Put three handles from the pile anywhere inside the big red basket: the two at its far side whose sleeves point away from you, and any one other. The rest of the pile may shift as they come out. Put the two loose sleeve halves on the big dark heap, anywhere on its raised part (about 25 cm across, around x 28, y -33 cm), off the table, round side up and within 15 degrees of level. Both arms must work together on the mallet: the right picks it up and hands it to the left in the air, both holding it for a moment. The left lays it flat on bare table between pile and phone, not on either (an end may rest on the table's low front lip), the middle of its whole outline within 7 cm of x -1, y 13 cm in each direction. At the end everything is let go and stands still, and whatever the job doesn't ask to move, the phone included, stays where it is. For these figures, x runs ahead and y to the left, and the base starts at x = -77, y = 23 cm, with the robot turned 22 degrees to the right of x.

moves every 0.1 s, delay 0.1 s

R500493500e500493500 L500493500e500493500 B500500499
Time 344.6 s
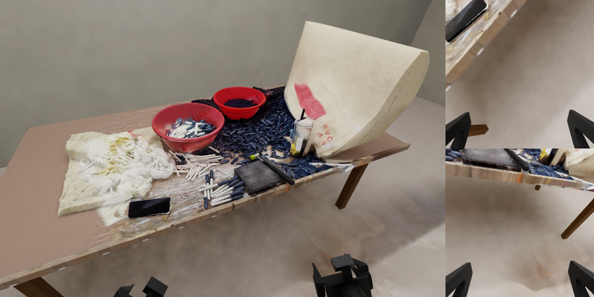C538 R576659326499536593595472511089e586646167 L453660305500563578585541466090e420633159 E500538

R499486500e500486500 L500485500e501486500
R499481500e500480501 L500478501e501480500
R499478500e500478501 L500476501e501478500
R499478500e500477501 L500476501e501478500
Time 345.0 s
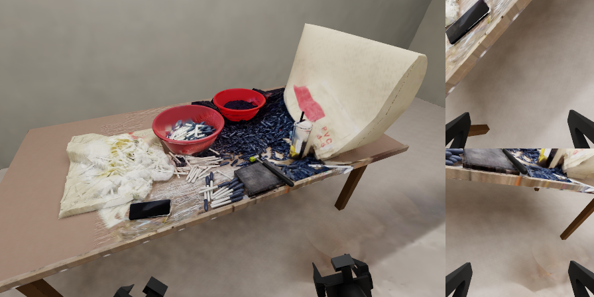C538 R573653323498536593595472512089e584641165 L450655301499563578585541467090e419628155 E500538

R499478500e500477501 L500476500e501477500
R499478500e500477501 L500475501e501477500
R499477500e500477501 L500475501e500477500
R499477500e500477501 L500476501e500477500
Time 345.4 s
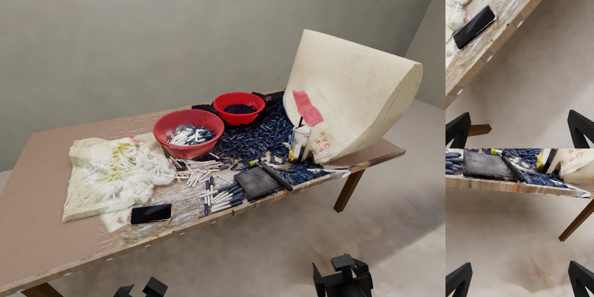C537 R574658326499536593595472512089e584645167 L451660304500563578585541467090e418632159 E500538

R499478500e500477501 L500476500e500477500
R499478500e500478501 L500476500e501478500
R499478500e500477501 L500476501e501478500
R500477500e500477501 L500476501e501477500
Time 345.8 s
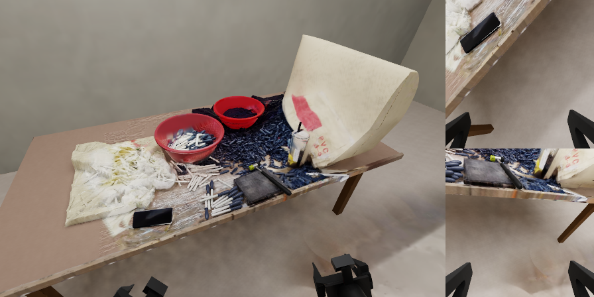C537 R572657325498536593595472512089e584645166 L450659302499563578585541467090e418632156 E500538

R499477501e500477501 L500476501e500477500
R499477500e500477501 L500476500e500477500
R499477500e500477500 L500476500e500477500
R499477500e500477500 L500476501e501478500
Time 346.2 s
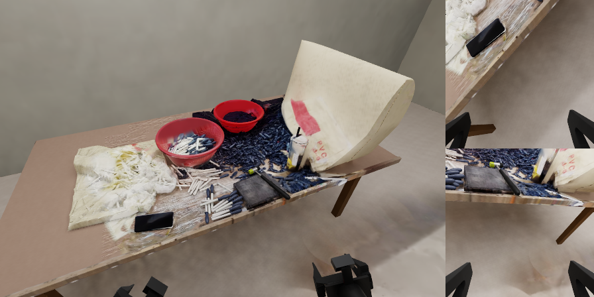C538 R577654327500536593595472511089e587641168 L454656306500563578585541466090e421628161 E500538

R500477501e500477501 L500476501e501478500
R500477500e500477501 L500476501e500477500
R500477500e500477500 L500476500e500477500
R500477500e500477500 L500476500e500477500
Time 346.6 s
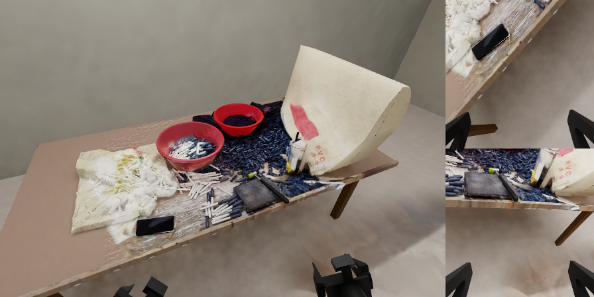C537 R578656324499536593595472512089e589643165 L455658302500563578585541467090e424631156 E500538

R499480500e500480500 L500479501e501481500
R499487500e500487501 L500486501e501487500
R500493500e500493501 L500492501e501494500
R500497501e500497501 L500496500e500497500
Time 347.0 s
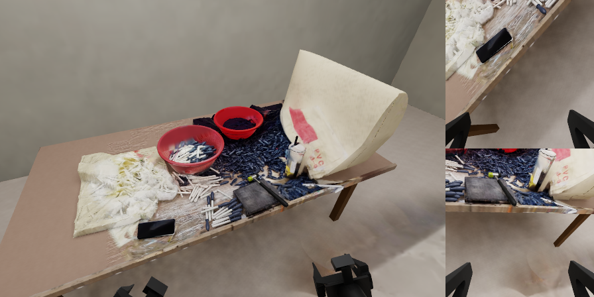C538 R574658326499536593595472512089e585645167 L451660304500563578585541467090e419633158 E500538

Re500499500 L500497500e500498500
Re500499500 L500497500e500499500
L500498500
hold
hold
L500498500
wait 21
B504498502
B508495504
B513493506
B516491507
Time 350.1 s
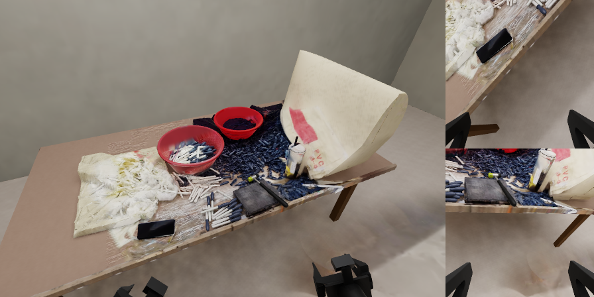C538 R574658326499536593595472512089e585645168 L451660304500563578585541467090e420633159 E500538

B517490508
B517490508
B517490508
B517490508
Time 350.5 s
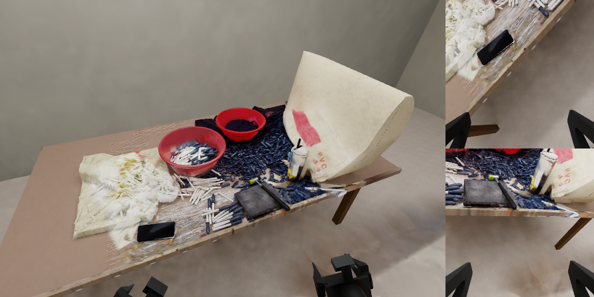C537 R576658327498536593595472512089e587645168 L453660305499563578585541467090e422633159 E500538

B518490508
B518490508
B518490508
L500498501 B518490508
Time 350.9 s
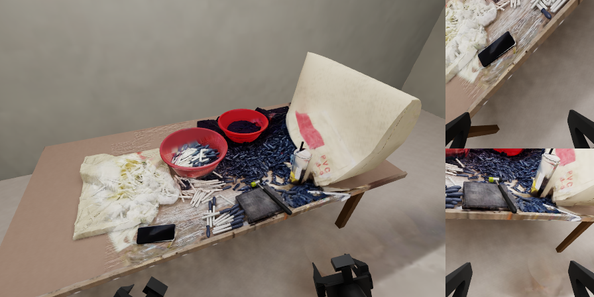C538 R575660327499536593595472511089e585647168 L452661306500563578585541466090e419634160 E500538

B517490508
L500498500 B517490508
B517490508
B517489508
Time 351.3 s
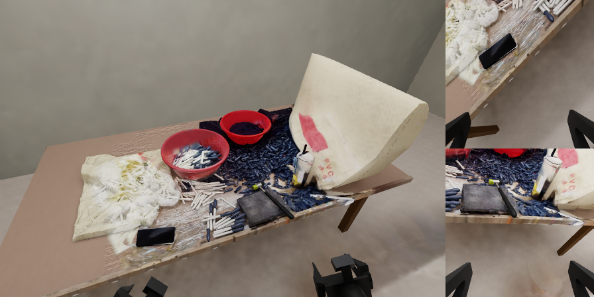C537 R572655328499536593595472512089e584643170 L450657306500563578585541467090e418630161 E500538

B517489508
B517489508
B518490508
B518490508
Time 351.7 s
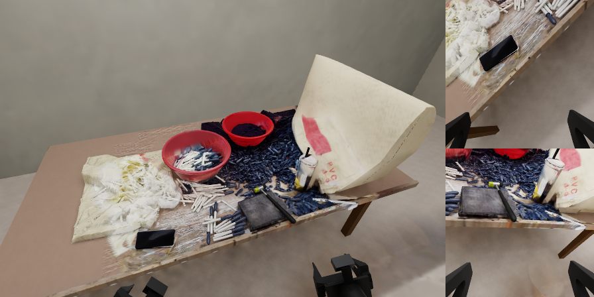C538 R576658326499536593595472512089e586645167 L453660305500563578585541467090e421633159 E500538

B518490508
B517490508
B517490508
B517490508
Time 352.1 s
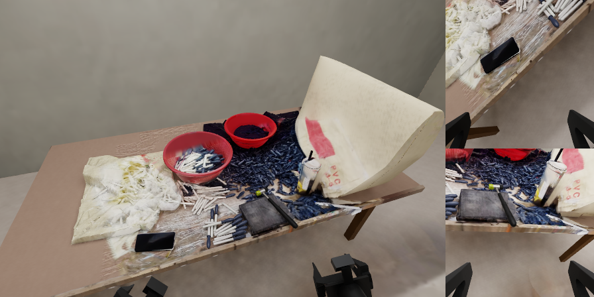C538 R575660324498536593595472512089e587647165 L453661302500563578585541467090e421634156 E500538

B517490508
B518490508
B518490508
B518490508
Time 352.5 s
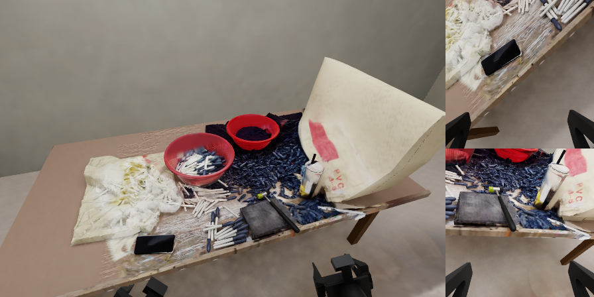C537 R576656329499536593595472512089e587644170 L454658307500563578585541467090e421631161 E500538

B517490508
B517490508
B517490508
B517489508
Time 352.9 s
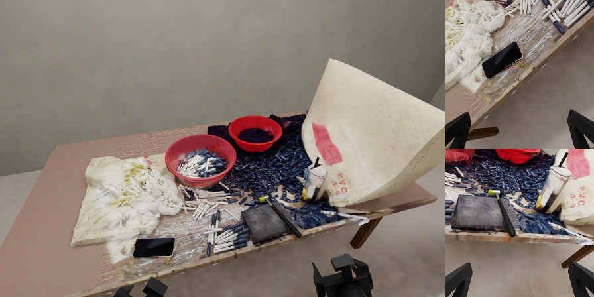C537 R576657327498536593595472513089e588644168 L453659304499563578585541467090e422632158 E500538

B517489508
B517489508
B517490508
B518490508
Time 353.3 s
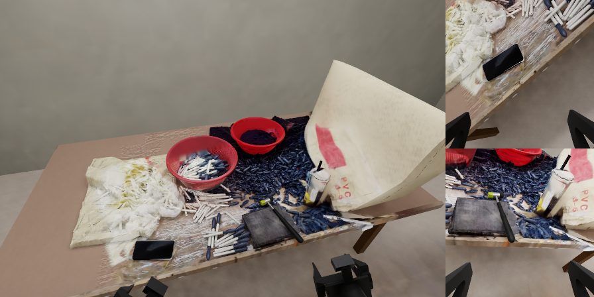C539 R578660325497536593595472514089e591647167 L456662302499563577586541468090e426634155 E500538

B518490508
B518490507
B517490507
B517490508
